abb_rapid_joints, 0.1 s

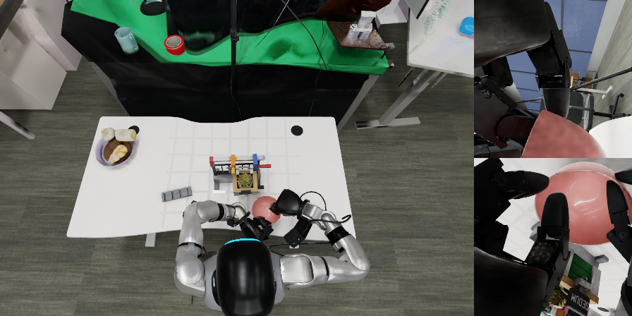R joints 6 -74 14 -18 -34 -31 4, 201 -165 127, -1 2 -100, 41 91 1, 8, tips -8 79 125, 2 97 123, -44 50 62. L joints -74 7 -129 23 95 36 59, 165 -120 93, 30 -86 -41, 91 13 40, 4, tips -13 -83 122, -10 -95 122, -52 -47 58. Camera 1 3 1077, 42 -2 -91, -8 -100 -2
T_ROB_R: MoveAbsJ [5.5,-73.6,14.3,-18.2,-33.7,-30.6,3.8], vmax, fine, tool0;
T_ROB_R: g_MoveTo 8.0;
T_ROB_R: Set_thumb [-7.5,79.5,124.9];
T_ROB_R: Set_index [2.5,96.8,122.8];
T_ROB_R: Set_middle [-43.8,50.5,62.1];
T_ROB_L: MoveAbsJ [-73.6,7.0,-128.8,23.3,95.3,36.2,58.9], vmax, fine, tool0;
T_ROB_L: g_MoveTo 3.7;
T_ROB_L: Set_thumb [-13.2,-82.6,122.2];
T_ROB_L: Set_index [-10.5,-95.3,121.7];
T_ROB_L: Set_middle [-51.6,-47.5,58.4];

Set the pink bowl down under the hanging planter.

T_ROB_R: MoveAbsJ [5.7,-73.6,14.1,-18.3,-33.5,-30.5,3.8], vmax, fine, tool0;
T_ROB_R: g_MoveTo 14.7;
T_ROB_R: Set_thumb [-7.5,79.9,124.7];
T_ROB_R: Set_index [2.6,96.6,122.7];
T_ROB_L: MoveAbsJ [-72.8,7.6,-129.2,22.7,95.6,36.6,56.8], vmax, fine, tool0;
T_ROB_L: g_MoveTo 0.0;
T_ROB_L: Set_index [-10.7,-96.1,122.0];
